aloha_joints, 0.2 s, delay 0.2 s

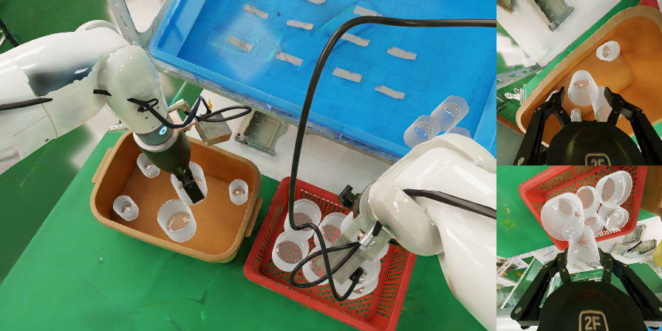R joints 141 -81 -114 72 -79 -72 -9, 494 -135 185, 24 -9 -97, 36 93 0, 65. L joints -126 69 114 -47 71 72 -72, 485 211 85, 6 -7 -100, -65 -76 1, 90. Camera 248 -7 886, 36 13 -92, 35 -94 0
[-2.194, 1.206, 1.994, -0.824, 1.238, 1.256, -1.257, 0.94, 2.461, -1.411, -1.987, 1.265, -1.379, -1.261, -0.166, 0.68]

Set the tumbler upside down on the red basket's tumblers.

[-2.178, 1.200, 2.004, -0.845, 1.256, 1.223, -1.274, 0.51, 2.413, -1.397, -1.955, 1.289, -1.452, -1.262, -0.129, 0.91]
